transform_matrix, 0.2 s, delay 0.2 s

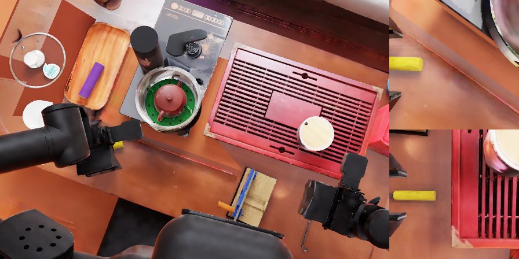R 221 -288 87, 10 -2 -99, -11 -99 1, 45. L 246 300 18, 5 -10 -99, -90 -44 0, 71. Camera 156 37 1252, 15 3 -99, 21 -98 0
right matrix: 0.989 -0.107 0.104 0.221 -0.106 -0.994 -0.018 -0.288 0.106 0.007 -0.994 0.087; gripper: 0.045
left matrix: 0.435 -0.899 0.051 0.246 -0.894 -0.438 -0.097 0.300 0.110 -0.004 -0.994 0.018; gripper: 0.071

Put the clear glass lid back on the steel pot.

right matrix: 0.989 -0.107 0.105 0.221 -0.105 -0.994 -0.017 -0.288 0.106 0.006 -0.994 0.087
left matrix: 0.436 -0.899 0.051 0.245 -0.894 -0.439 -0.096 0.301 0.109 -0.004 -0.994 0.096; gripper: 0.072
